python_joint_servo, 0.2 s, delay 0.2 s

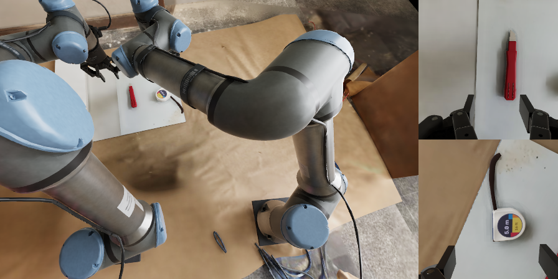R joints -48 -129 -69 -72 90 187, 639 102 161, 0 0 -100, -56 83 0, 87. L joints -75 -114 -92 -63 90 2, 637 332 164, 0 0 -100, 21 -98 0, 52. Camera 85 -14 807, 34 -7 -94, -10 -99 4
right.servo_j([-0.830, -2.255, -1.200, -1.265, 1.573, 3.270])
right.gripper.move(0.087)
left.servo_j([-1.307, -1.995, -1.613, -1.104, 1.571, 0.037])
left.gripper.move(0.052)

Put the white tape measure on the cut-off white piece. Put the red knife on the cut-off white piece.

finish()
